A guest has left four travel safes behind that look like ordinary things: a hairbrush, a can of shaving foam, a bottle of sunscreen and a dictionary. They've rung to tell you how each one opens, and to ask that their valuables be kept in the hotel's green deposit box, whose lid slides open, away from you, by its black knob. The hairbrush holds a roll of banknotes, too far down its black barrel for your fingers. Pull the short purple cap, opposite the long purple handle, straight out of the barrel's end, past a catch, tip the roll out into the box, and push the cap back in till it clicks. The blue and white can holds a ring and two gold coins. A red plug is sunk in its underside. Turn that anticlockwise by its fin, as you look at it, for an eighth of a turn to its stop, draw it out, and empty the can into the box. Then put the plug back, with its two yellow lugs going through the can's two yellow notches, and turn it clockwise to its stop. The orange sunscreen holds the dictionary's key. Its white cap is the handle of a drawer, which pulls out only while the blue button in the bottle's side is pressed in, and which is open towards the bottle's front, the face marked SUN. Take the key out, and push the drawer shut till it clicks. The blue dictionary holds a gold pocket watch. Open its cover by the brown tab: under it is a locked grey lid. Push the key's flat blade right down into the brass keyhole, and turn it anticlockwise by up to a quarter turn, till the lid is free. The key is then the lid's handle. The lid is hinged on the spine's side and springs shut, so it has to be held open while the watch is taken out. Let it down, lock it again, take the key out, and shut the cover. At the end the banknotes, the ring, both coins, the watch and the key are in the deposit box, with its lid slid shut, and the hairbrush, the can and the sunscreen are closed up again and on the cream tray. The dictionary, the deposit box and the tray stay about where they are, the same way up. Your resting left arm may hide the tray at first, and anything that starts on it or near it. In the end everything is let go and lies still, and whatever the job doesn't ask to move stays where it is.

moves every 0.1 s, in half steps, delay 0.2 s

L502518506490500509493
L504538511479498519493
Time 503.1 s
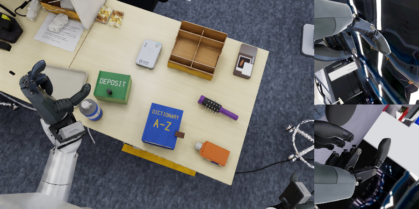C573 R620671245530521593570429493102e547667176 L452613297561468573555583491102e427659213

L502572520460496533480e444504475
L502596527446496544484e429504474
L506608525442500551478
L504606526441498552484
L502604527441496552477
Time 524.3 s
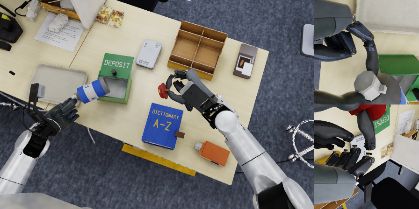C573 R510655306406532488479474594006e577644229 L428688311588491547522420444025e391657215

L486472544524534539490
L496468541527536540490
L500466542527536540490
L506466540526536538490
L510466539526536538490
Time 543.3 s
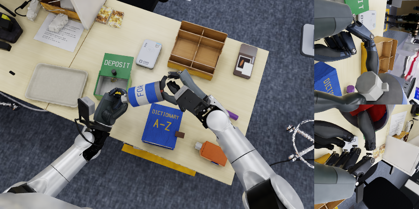C573 R506658306405529487478467592007e571645231 L477666302591461512509490401026e413661225

L500500500491502499490
R498500499 L499500498482506497490
R495502497 L499498498482506497490
R493502498 L499498498485504498490
R493502498 L500500500502500499490
R493502498 L502500499518496503490
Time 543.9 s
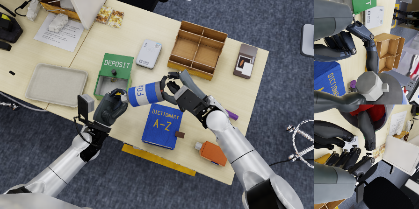C573 R505658306405529488478467592007e571645231 L477666302591461514506479402026e412661223

R496502499 L504500499513498502490
L504498499
L504498499
L504498499
L504498499
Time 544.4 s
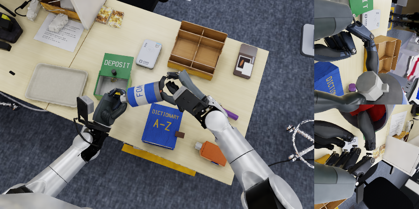C573 R505658306405529488478467592007e571645231 L477666302591461513508484402026e412661224

L506498498
L506498498
L504498499
R498498499489502497499 L504498499502500501490
R498498499476506497500 L504498499
R499498498474506497500 L506498498504502501490
R499500496474506497500 L506498498
R499498498472506498500 L506496498504500501490
R499498498472506498500 L506496498506500500490
R499498498474506497500 L506498498
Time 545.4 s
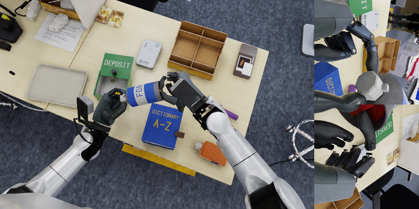C573 R505658306405530487482485597006e573646229 L477666303591461514509486401026e412661224

R499498498474508497500 L506498498504502501490
R499498498474508496500 L506498498
R498498499474506497500 L506498498504500501490
R498496499472506498500 L506498498506500500490
R498496499472506498500 L506498498506500500490
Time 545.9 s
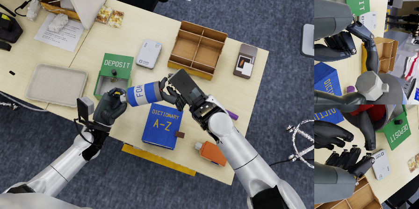C573 R505658306405529486490513599006e574647228 L477666303591461513509489401026e413661225

R496494499474506497500 L504496499
R496494499474506497500 L503496497504500501490
R496494499485502498500 L504498499e511500496
R496494499 L502498499e511500496
R496494499
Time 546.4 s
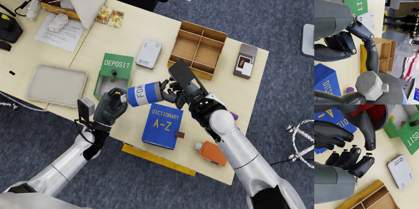C573 R505659306405529486497536593006e574646229 L477666303592462512510492401026e413661225

R495496497
R495496497
R495496497
R495496497
R495496497
R502494499
R508492500
R506494500
R504496501
R502496501
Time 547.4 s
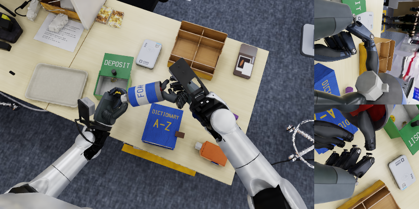C573 R506658306405529485496537593006e574645229 L477666302591461512510493401026e414661225

R502496501
R503496503
R503494503
R502496501
R502496501
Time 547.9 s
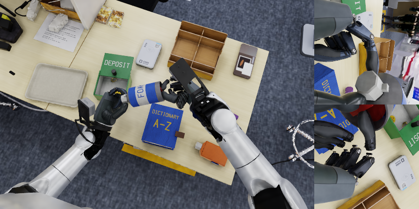C573 R506658306406529484496537593006e575645229 L477666302591461512510493401026e414661225

R502496501
R501498502
R501498502
hold
R501498502502502499517
R501498502502502499517
R501500502500500500510
R498504499
R504502499e517486507
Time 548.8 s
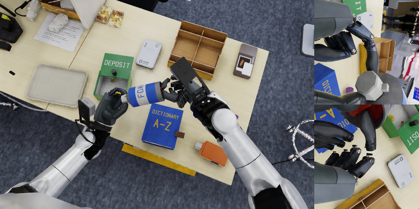C573 R506657306405528485496536593009e575645229 L478666302592461512510493401026e415661225

R506500500e521482508
R531492507501500498507
R547488509502500499507
R563494508507504496518 L470498518503504522490
R572500509514506490516 L440496535504508547490
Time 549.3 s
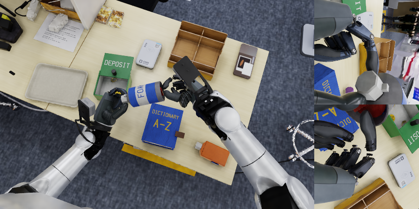C573 R509656307405528484496536593012e579643230 L478666302591461512510493401026e413661225

R571526506526508475520e551490482 L411494550507508565490
R565546501536512466514e545498476 L405492552510510572490
R570562495533514458509 L402490555510512574490
R573570492528516454500 L402490557510512574490
R580576488518520450500 L405488558510512574490e412446560
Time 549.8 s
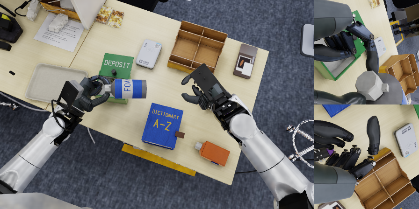C573 R525661309412548500508515599035e589642226 L461666312600509503503499400026e393657232

R583574485511522448500 L405488558510512574490e425440563
R589576483503522447500e514522462 L407486560510510572490
R588574481497524449500e505526463 L410486561510510572490
R587580476489526451500 L416488559510512574490
R585578478487526452500 L416488559510512574490
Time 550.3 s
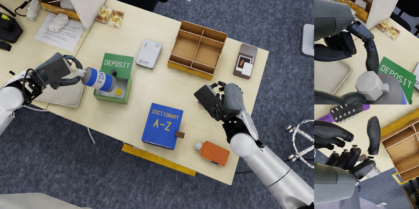C573 R546678307445581522527492596036e594645219 L437665325572569495490503401026e372643247

R589570483485528450500e424582437 L425492554508510569490
R586566482483528451500e372610424 L432496552509508562490
R577586464475532460500e373596434 L457520536506506540490
R566604450470532465500e396562454 L476540524505504522490
R520570464481516485500 L492564509500502508490
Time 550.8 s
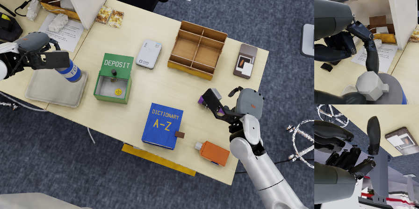C573 R568688306488596526542482589036e587654212 L418666338520598496479500402026e367630260

R491526486493502498500 L501572502
R497506497 L503566497
R499506496e470510492 L503558497
R499504496e464512492 L502534499
R488510493 L502520499
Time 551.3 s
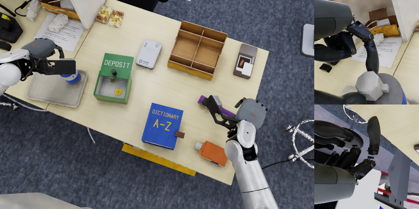C573 R574698302502599516549485586036e575661207 L416681340513599497478500403026e371633261

R491506497 L502508499
L502504499
hold
hold
hold
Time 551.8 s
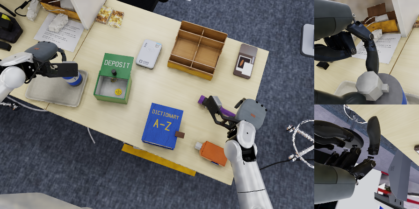C573 R573699301501599516550486586036e572662206 L416684340513599497478500403026e372634261

hold
hold
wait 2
R500508500 L502500499500500500526
R500516500 L502500499500500500526
R501532502 L502500499500500500520
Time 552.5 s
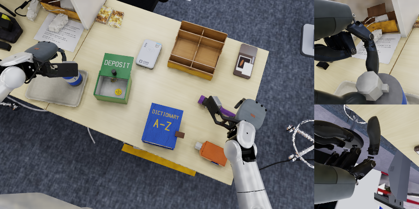C573 R573700301501599515549486586036e571662206 L416684340513599497478500403026e372634261

R501544502e467502508 L498498501501500502506
R501540502e465500509 L498494501
R490536501 L500492500
R494518502501500502495 L498464501
R501502504500500500495 L497438503
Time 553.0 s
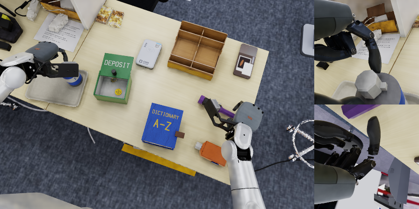C573 R574708301502599515549486586036e567662207 L416684339513599497477500403037e372634261

R501494504502500499476 L515432493498498488507
R501496504502500499477 L536438481495496476507
R501496502502500499484e485502500 L564458457488494462513
R501496502500500500493e484502501 L584472445485492450512
R494498500501500502488 L596482437482492447511
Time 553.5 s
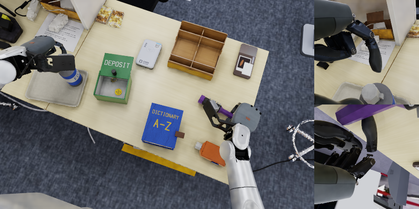C573 R574710301502599515549486586018e566662208 L422670336526596494479499402042e370633260

R499498502502500499488 L594482440482492447507
R502500501500500500488 L593480442484494446505
L589482443484494448500
L564488457487494464500
L541492471490496476500
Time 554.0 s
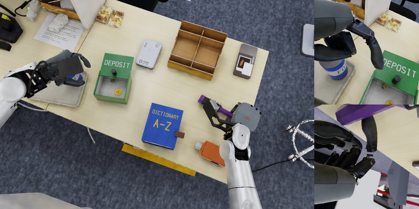C573 R573710301501599516549486586018e564662208 L444664324564575485484494401051e374643252

L517496488496498489500
L505500494
hold
hold
hold
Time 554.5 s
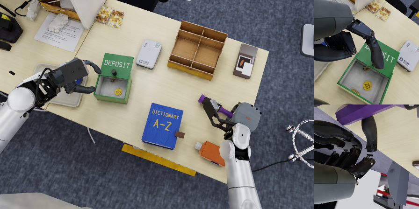C573 R574710301501599515549486586018e564662208 L454663317578561483485490402051e379648247

hold
R500486500
R500472500
R480448496505498511490 L505498496501500496500
R459438490508496520490 L510498491501498491500
R428438482515490535490 L525498472504494478500
R403442475519486549490e450516453 L538496455504492465500
R389444473520484552490e442512453 L546498444504492459500
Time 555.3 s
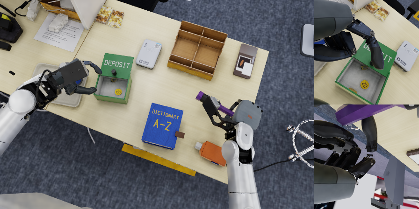C573 R568699301490598520548488587018e562664204 L455662316581557485486493401051e380650245

R386446476521484554490 L546498444504492459500
R389444478523484554490 L550500445504492459500
R391444479523486554490 L553498448503492461500
R389444480523486556490e473502473 L554498452502494464500
R389442480521484556490e480500477 L557496455502494466500
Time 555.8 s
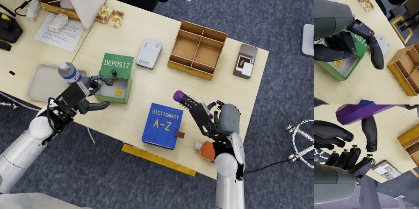C573 R543685296449580531541491591018e551666195 L465660305596528494492503400051e388656231

R395446480522484552490 L560496458503494470494
R397444484525486553490 L564494462503494470494
R432470489512490534490e493498498 L539498478501496483494e539506484
R436470490512492532490e501500504 L537496478499498484495
R465482496510494518490e510502505 L525498486501498489500e524502490
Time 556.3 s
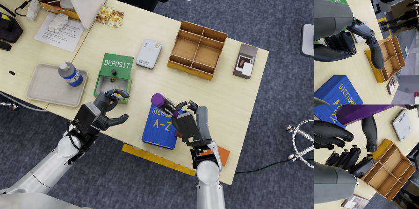C573 R514669292413535535533489594018e542665190 L480658294600498500501508400051e403661220

R480492498502496508490e514502504 L514500491e513502496
R461476497511494522490 L525498486501498489500
R461480495510494520490e500498508 L525498486501498489500e527502492
R463482495507494517490 L525498486499500490500
R470484497507496517490 L520498490501498491500
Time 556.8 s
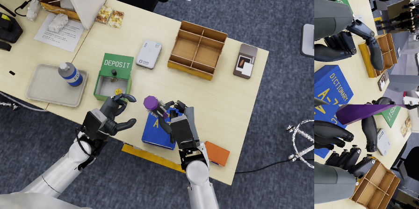C573 R505664290406515532530487594018e543665191 L485657290599489502503509400049e409661218

R476488497505496511490 L516498491500500494500
R489494499e511502507 L508498498
Re516502504
hold
hold
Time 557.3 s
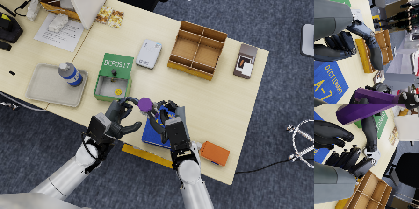C573 R499661290405505530529485595018e543665193 L489657289599484503505509401049e413661217

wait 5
L506500500
L513498500
L523494501501504502500
L534492500501506502500
L536490502501506502500
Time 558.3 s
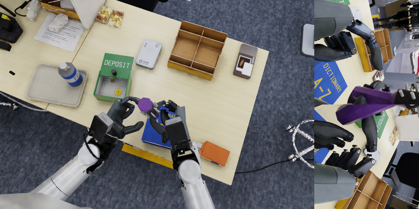C573 R499661290405505530529485595018e543665193 L491657289599484502504509400048e414661218

L536490502499506502500e507502529
L526492503e500502527
L515496502501504502500
L504500501501502502460
L500500500501500502460
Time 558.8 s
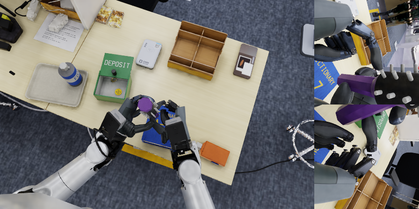C573 R499661290405505530529485595018e543665193 L499655289599485498499508400048e416661222

L498502501501500502483
L498502501500500500486
L498502501502500499486
L498502501502500499486
hold
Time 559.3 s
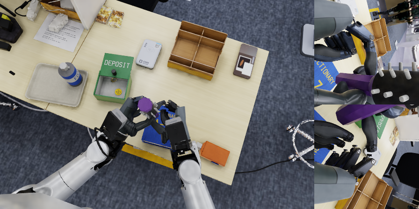C573 R499661290405505530529485595018e543665193 L499654289599486497498508400020e417661223

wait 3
R500500500500500500532
R500500500500500500532
R500498500500500500518
R502498499500500500505e527504506
R504500499498500501506e534506508
